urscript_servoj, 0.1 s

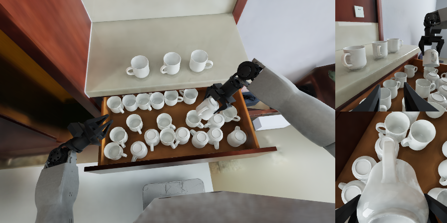R joints -21 -46 40 95 6 0 81, 467 -173 234, -24 53 -82, 90 43 2, 73. L joints -25 19 12 -101 29 -14 64, 416 254 303, 57 -81 13, -82 -58 -2, 28. Torso joints -44. Base. Head -6 66. Camera 166 53 897, 40 -4 -91, -10 -99 0
servoj([-0.3732, -0.8064, 0.6997, 1.6551, 0.1074, 0.0026, 1.4206]) # right
rq_move(49) # right
servoj([-0.4284, 0.3370, 0.2166, -1.7677, 0.5041, -0.2472, 1.1140]) # left
rq_move(175) # left
set_torso([-0.044])
set_base([0.000, 0.000, 0.0000])
set_head([-0.0991, 1.1523])

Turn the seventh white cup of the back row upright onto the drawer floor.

servoj([-0.3346, -0.7858, 0.6404, 1.6075, -0.0578, -0.0862, 1.4473]) # right
rq_move(163) # right
servoj([-0.3803, 0.3200, 0.1273, -1.7322, 0.4938, -0.3086, 1.1745]) # left
rq_move(159) # left
set_base([0.000, 0.000, 0.0005])
